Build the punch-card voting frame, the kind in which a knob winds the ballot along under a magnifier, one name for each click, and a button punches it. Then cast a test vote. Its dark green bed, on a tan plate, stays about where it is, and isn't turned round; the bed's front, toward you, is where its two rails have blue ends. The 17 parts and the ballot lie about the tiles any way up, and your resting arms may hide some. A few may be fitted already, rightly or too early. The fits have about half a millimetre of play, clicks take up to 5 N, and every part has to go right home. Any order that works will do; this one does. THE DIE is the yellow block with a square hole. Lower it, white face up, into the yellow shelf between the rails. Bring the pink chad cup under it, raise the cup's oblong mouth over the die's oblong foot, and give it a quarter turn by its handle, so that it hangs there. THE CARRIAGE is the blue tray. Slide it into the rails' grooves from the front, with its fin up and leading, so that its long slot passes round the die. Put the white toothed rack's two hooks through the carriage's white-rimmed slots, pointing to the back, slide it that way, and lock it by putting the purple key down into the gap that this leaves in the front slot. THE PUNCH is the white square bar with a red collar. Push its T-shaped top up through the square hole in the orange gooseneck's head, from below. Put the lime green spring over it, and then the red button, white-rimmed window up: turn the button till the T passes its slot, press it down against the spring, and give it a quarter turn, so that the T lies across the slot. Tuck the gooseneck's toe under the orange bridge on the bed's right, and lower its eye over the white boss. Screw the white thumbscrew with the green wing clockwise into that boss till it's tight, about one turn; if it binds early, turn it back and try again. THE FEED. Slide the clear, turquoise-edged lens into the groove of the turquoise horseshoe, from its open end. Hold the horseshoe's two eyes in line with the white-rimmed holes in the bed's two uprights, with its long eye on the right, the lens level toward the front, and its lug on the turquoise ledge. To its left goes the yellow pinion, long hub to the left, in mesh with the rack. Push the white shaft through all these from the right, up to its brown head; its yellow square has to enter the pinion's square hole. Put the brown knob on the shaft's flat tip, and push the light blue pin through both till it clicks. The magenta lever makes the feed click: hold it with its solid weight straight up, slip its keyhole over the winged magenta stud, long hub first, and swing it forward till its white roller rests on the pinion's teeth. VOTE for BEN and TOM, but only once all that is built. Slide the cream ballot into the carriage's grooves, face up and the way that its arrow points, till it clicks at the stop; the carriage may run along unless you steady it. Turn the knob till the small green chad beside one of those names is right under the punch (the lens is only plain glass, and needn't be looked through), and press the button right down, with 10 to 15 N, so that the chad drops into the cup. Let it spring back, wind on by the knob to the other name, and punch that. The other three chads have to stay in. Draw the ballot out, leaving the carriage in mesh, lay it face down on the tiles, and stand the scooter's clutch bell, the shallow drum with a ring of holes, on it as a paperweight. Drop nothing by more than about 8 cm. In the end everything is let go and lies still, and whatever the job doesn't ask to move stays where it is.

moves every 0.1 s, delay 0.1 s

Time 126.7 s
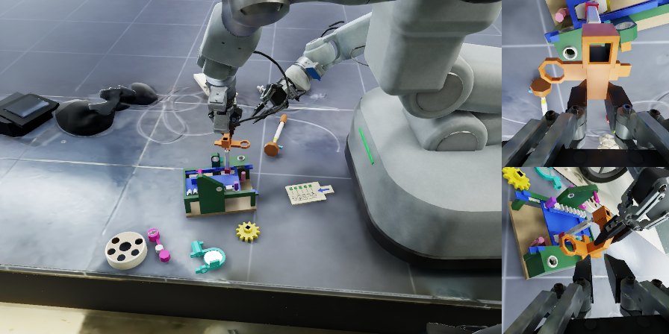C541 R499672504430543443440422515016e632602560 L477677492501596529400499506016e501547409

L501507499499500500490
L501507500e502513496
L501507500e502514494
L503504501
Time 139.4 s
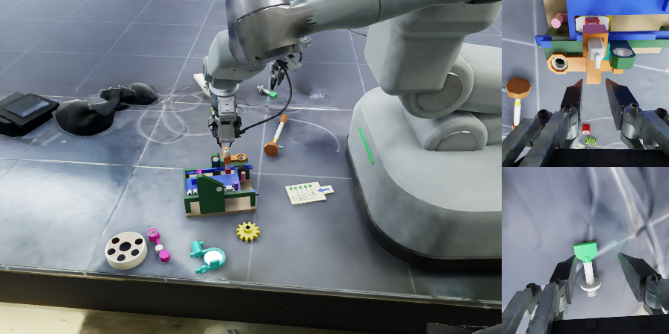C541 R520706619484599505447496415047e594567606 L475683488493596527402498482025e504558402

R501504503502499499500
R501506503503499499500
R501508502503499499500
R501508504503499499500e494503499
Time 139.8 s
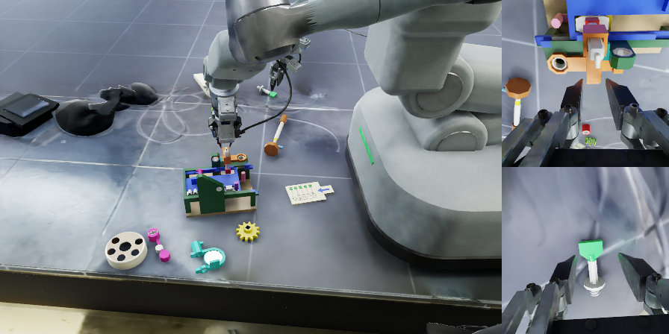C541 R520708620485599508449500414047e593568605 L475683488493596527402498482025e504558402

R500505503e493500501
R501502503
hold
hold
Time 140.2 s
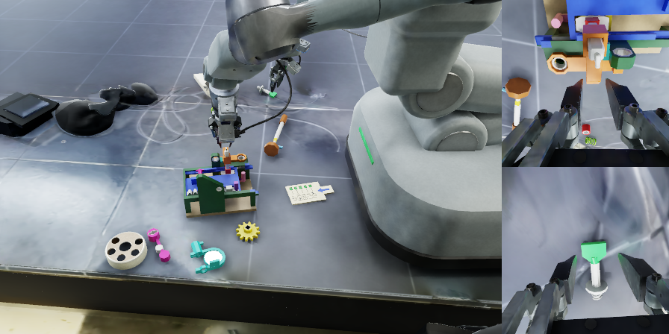C541 R520709621486598509449501414047e592569605 L475683488493596527402498482025e504558402

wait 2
R499506502500498500500
R499510503500497500500
R501509501
R501507501
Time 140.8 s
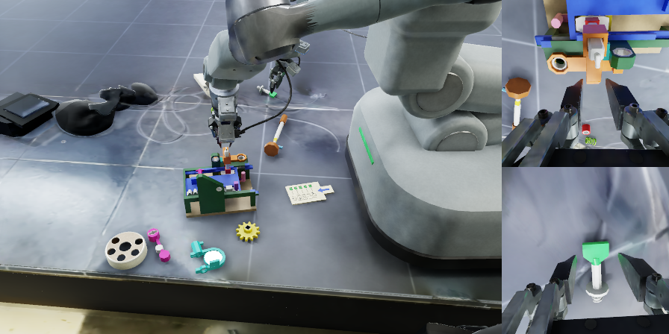C541 R520712622485598509451501413047e591571604 L475683488493596527402498482025e504558402

R499507500
R500508500
R500508500e493503499
R500506500e492500501
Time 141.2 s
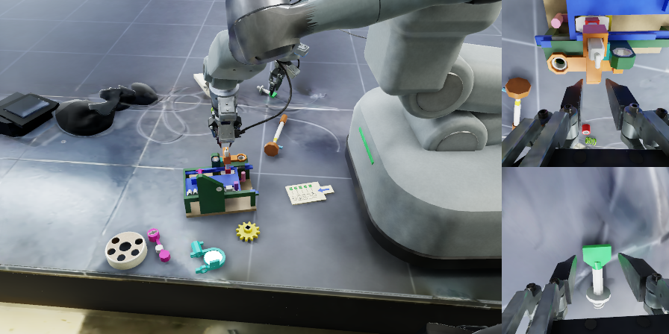C541 R519714622485598509451500413047e590574603 L475683488493596527402498482025e504558402

R500504501
R500505501
R500504500500499499460
R501502499500499499460
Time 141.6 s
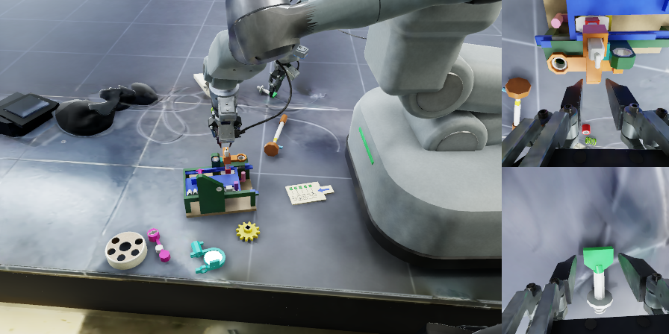C541 R519716622486599509452501412036e589574603 L475683488493596527402498482025e504558402

R499500500500500500464
R500501500500500500470
R500501500500500500470
R501501499500500500470
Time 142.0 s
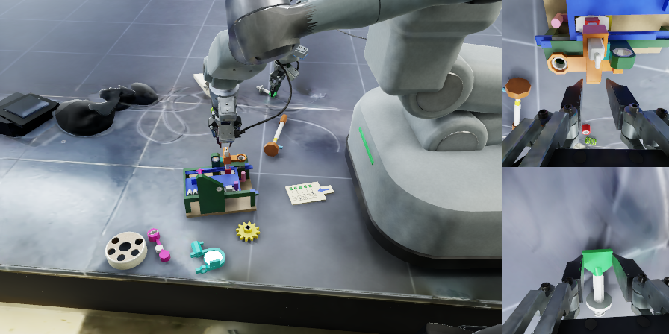C541 R519716622485599509453501412031e589573604 L476682488493596527402498481025e505559399

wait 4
R499494496498498501490 L501495498502497500500
R498488494497495502490 L501490496504494500500
R494482489496490505490 L500486494507489501500
R490481481494486507490 L502485495510486501500e508496469
R491483474494485506490 L505486494510487500500e507493472
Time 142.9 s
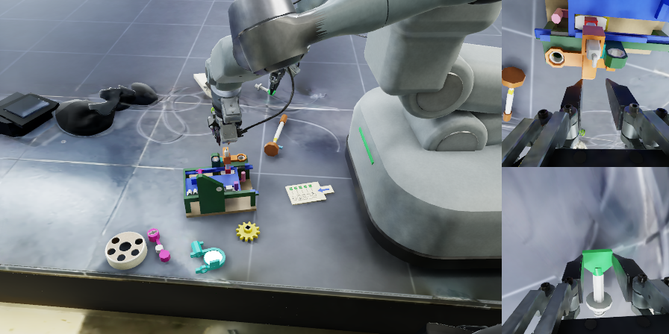C541 R516709616477597498467491406031e589567606 L476677485486592536407500465025e508559390

R490483471495487506490 L503487490507488500500
R491486474495490505490 L502490492506490500500
R491487474496491504490 L503490495507491500500
R489486472497491504490 L503488493507490500500e509496480
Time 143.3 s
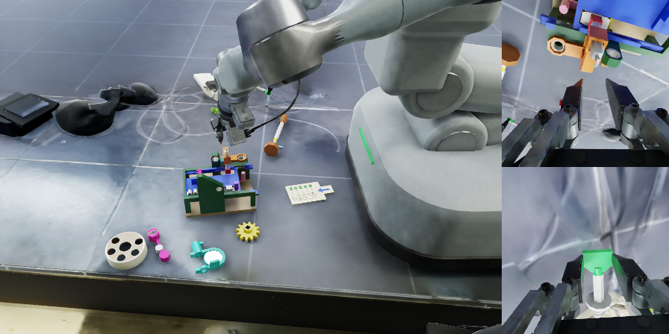C541 R513704606472596490481484403031e589561608 L477674482481589542412503452025e511558381

R487485467496490504490 L502488490507490500500e510495479
R492491479497494503490 L502493494503495500500
R491491480497495503490 L501493492503494500500
R489488475497493503490 L501488492506491500500
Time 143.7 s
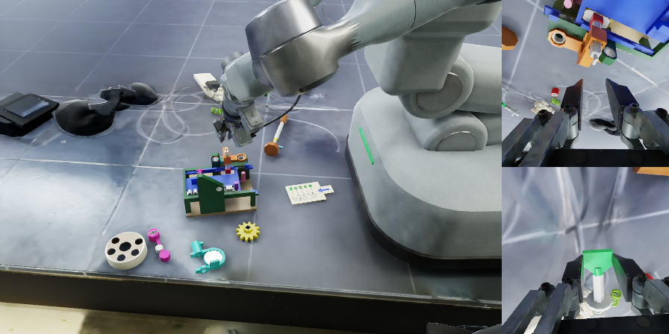C541 R509700594469593481493478403031e588559608 L477669477474585546419507441025e516557373

R486485468497492504490 L501488488507489500500
R489489480498495503490 L502493494504494500500
R490490479497495502490 L503492494504494500500
R487488474497494503490 L500488491506491500500
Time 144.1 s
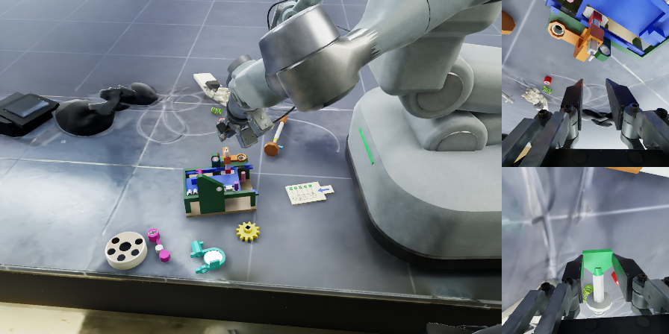C541 R505695584468591475502474403031e587558609 L478666474468581549427512433025e521558366

R485485467497493504490 L501488487507489500500
R490490479498495503490 L501491493505493500500
R489490479498495503490 L503492493504494500500
R487488474498494503490 L500488491506491501500
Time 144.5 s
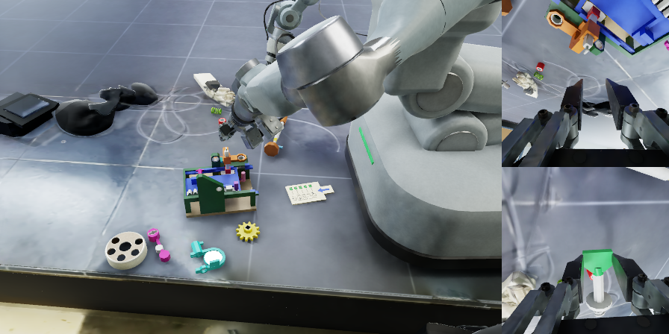C541 R501691574467589469511472405031e587559608 L478662469461577551435517426025e527558359

R485485466496493503490 L501488487507490500500
R490490478497496502490 L502493493504494499500
R489491480498496503490 L500492493504493500500
R488489473498495503490 L498489491506491501500
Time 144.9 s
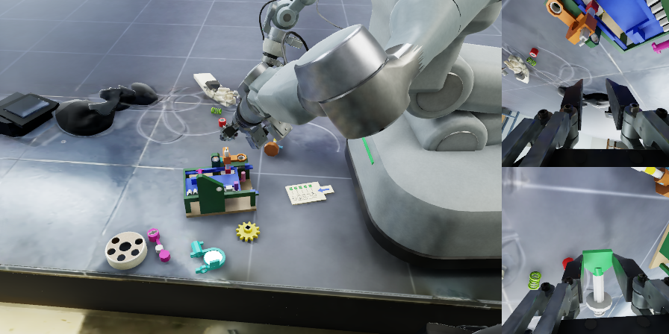C541 R497688565466587464518469407031e586560608 L479659466456573552443522421025e532559355

R485486465497494503490 L500490487506490500500
R490490478498496502490 L500493493504493500500
R490490479498496503490 L500493494504493500500
R489489474498494503490 L498492492506491500500
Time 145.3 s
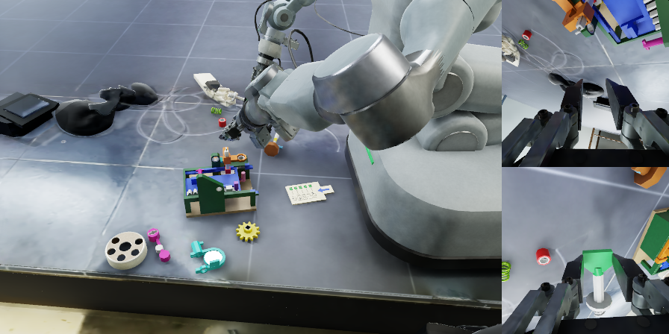C541 R494684555466585460526467409031e585563607 L479655463450569552453528416025e537559351

R486486465496493503490 L499492490507490500500
R490491479497496502490 L500495494504494500500
R490491480498496503490 L499496495504494500500
R489490474498494503490 L496494493506490500500
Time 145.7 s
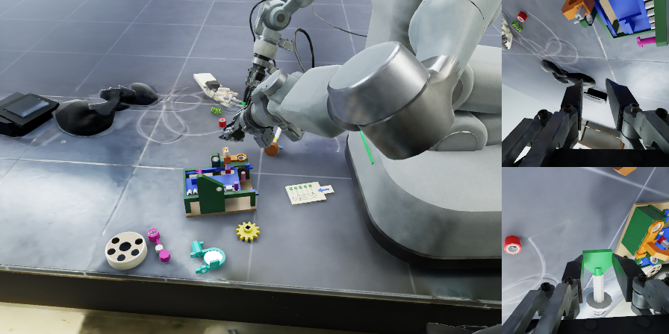C541 R490680544466582454534465413031e584567606 L479653460443565551462535414025e541561348

R486486465496494503490 L497495491506489500500
R490491479498496502490 L499497496504494500500
R490491479498496503490 L498499497504494500500e508509498
R488490473498494503490 L494498497506490500500e508512499
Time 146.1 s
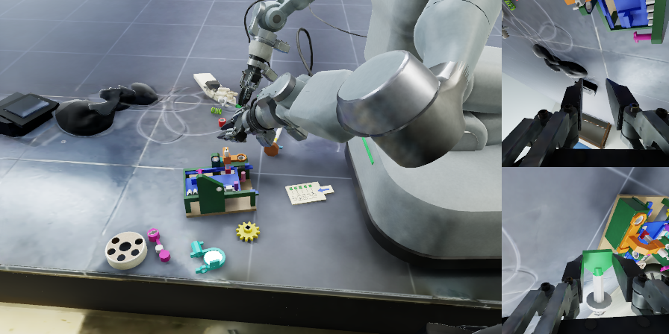C541 R486677534467579449541463417031e582572604 L478652458437561549472541413025e544563347

R487487466497493503490e485510495 L494499496506489500500
R490491479498496502490e488502498 L497499498504494500500
R490492480498496503490 L496501500504494500500
R489490473497494503490 L492501501506491500500
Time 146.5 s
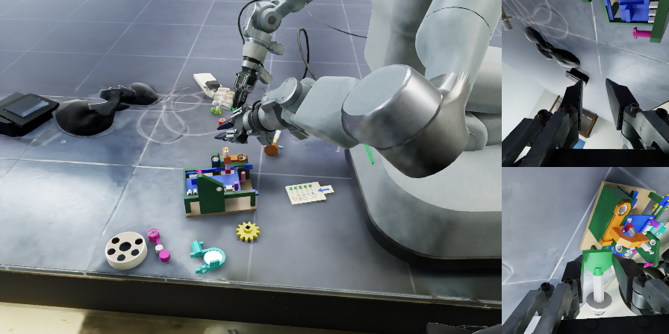C541 R482673522469576444549462421031e578575602 L477651458431557545483548414025e545567348

R486488467496493503490 L492504501506490500500
R489493482498496503490 L494504499503493500500
R490494482498496503490 L494506500502496500500
R489492475498494503490e481505495 L490506502502496500500
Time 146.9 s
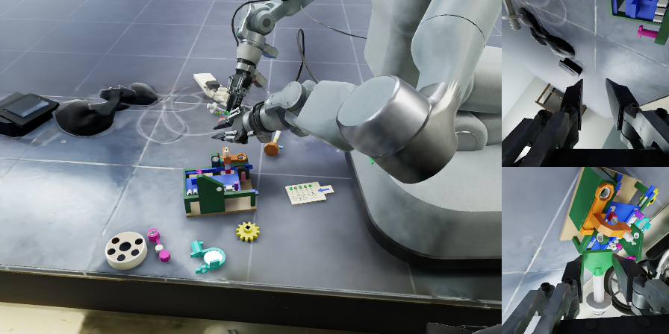C541 R478669510471572437558461428031e572580599 L474653459427554542492554416025e545572350

R486488467496492504490e477506493 L488508503501496500500e502515506
R490493481498495502490 L492505501e506513503
R490496482498495502490 L496503498
R489494475497493504490 L498501497
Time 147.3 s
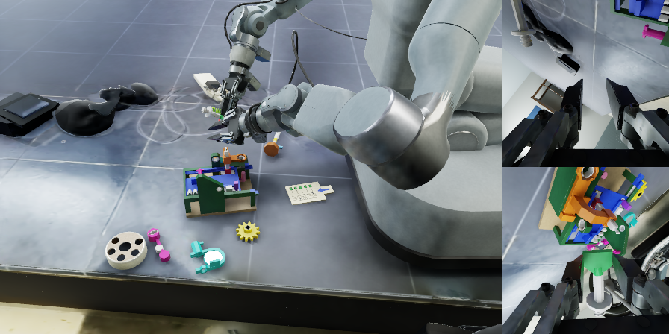C541 R475666501474569432565460435031e566583596 L472655460426553540494554416025e545575352

R486491468496492505490 L498501497
R490495481498495503490e482502494 L498501497
R489496481497494503490e480501493 L498501497
R488497476497490504490 L499501498e507504498
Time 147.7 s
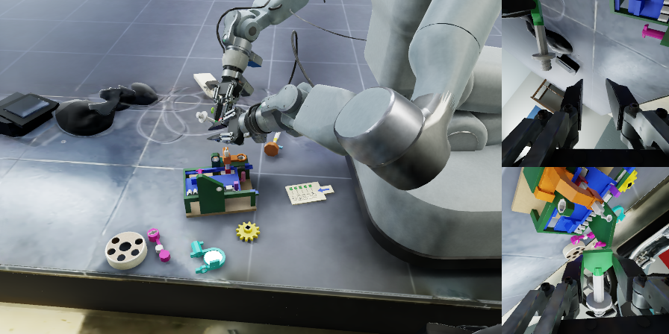C541 R471663487480563425575461447031e558587591 L472655460426553540494554416025e546576352

R487495471496490505490 Le508505498
R488498477496491505490
R491502482496492504490
R492503486497494503490
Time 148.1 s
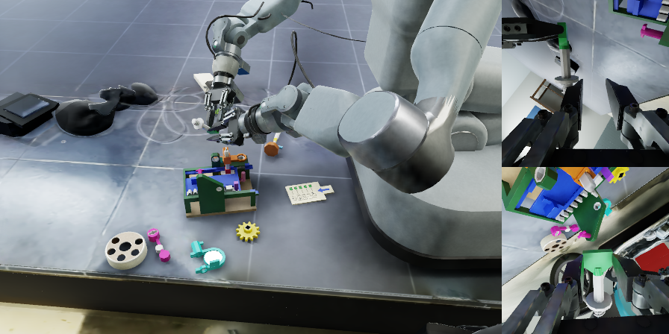C541 R468662477486557419583463459031e552589586 L472655460425553540494554416025e547577352

R493502490498495503490
R495501495499497502490
R496502496500498501490
R497503495
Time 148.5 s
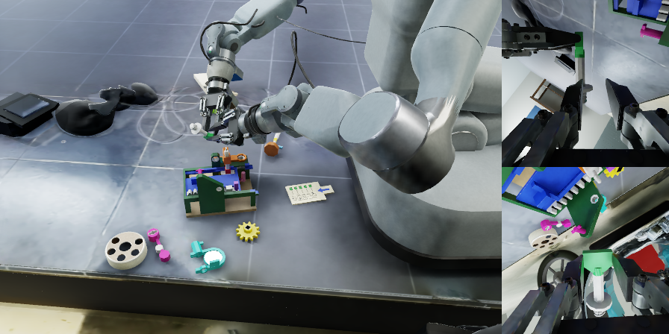C541 R467663474489555417586464464031e548591583 L472655460425554540494554416025e547577352

R496502494499499501490 Le506504499
R497503495 Le507504498
R497503496500499501490
R497503494
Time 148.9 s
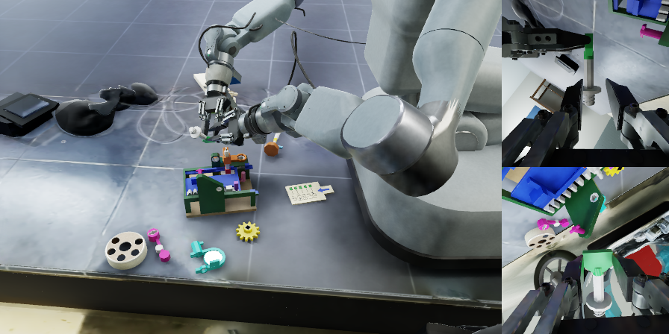C541 R467664470490554417587465467031e546592580 L472655460425554540494554416025e548578352

R496501497500499501490
R497501500
R497500502
hold
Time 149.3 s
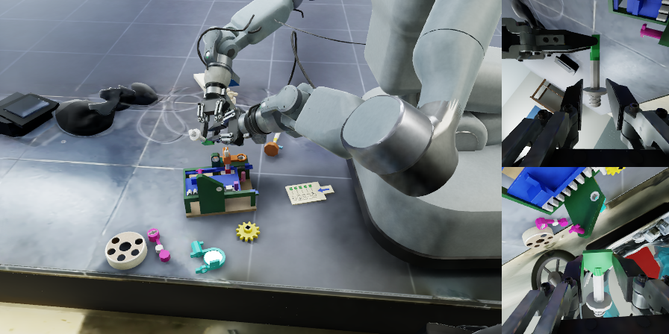C541 R466664470490554417588465467031e545593580 L472655460426554540494554416025e548578352

hold
hold
L495503501501501500500
L490505502
L488507503
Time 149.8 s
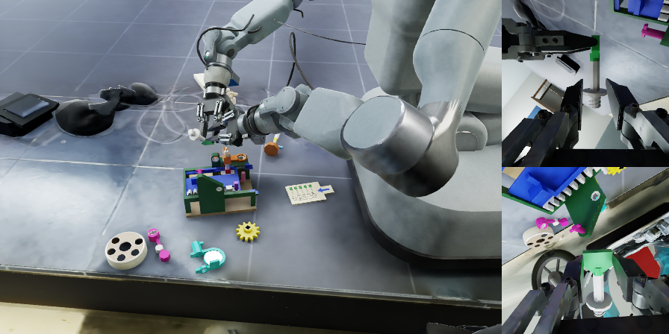C541 R466664470490554417588466467031e545592580 L470657460426553541494555416025e548579352

L490506507
L493504505
L495503504
L495502504
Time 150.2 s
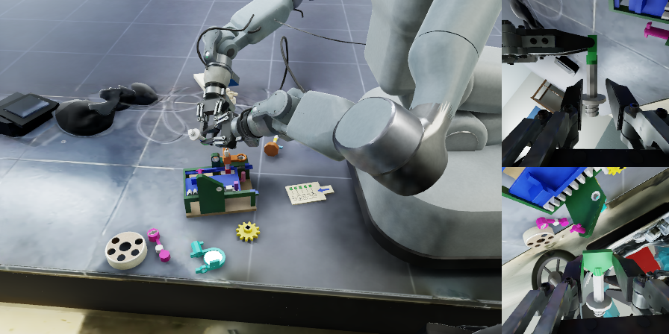C541 R466664470490554417588466467031e545592580 L467658461426553540494554416025e546580354

L494502506
L494502505
L495502504
L495503504
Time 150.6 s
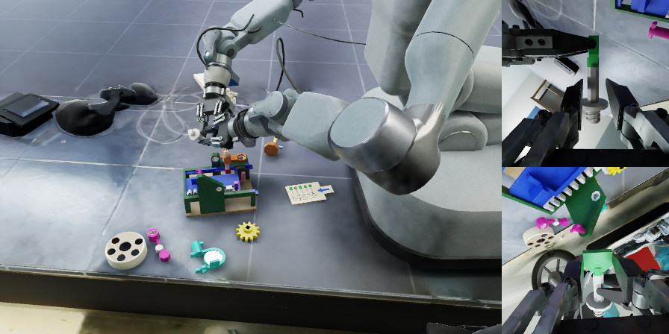C541 R466664470490554417588466467031e545592580 L465660462426553541494554416025e545581356

L497501503501501500476
L499500502501501500476
L499500500500500500487
L499500500500500500489
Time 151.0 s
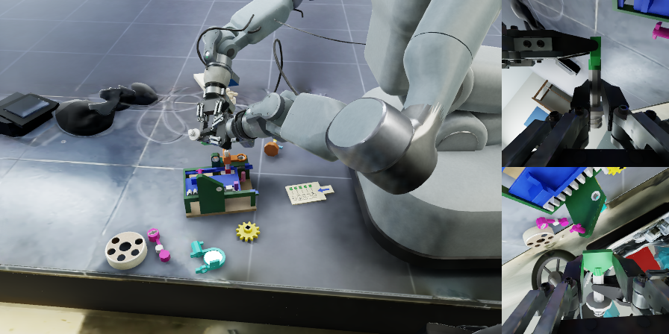C541 R466664470490554417588466467031e545592580 L465660463426553542493555417012e544581356

L499500500500500500489
L499500500500500500489
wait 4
R501500500500500500514
R501500500500500500509
R501500500500500500507
L501499501
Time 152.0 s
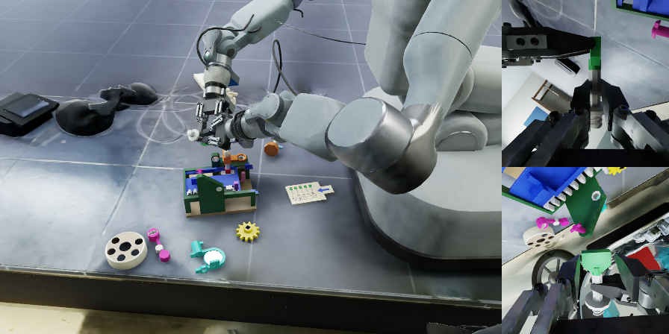C541 R466664470490554417588466467039e545592580 L464660463426553541493555417012e544581356

L501499501
L501499501
R500497505 L501499501
R501494510
R501490516
R502487518
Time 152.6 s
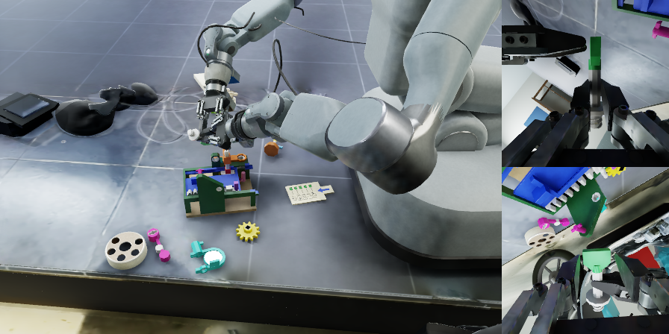C541 R466662474490554417588466467039e547590582 L464660463426553542493555417012e544581356

R502486519
R503487518
R502492510
R501497502
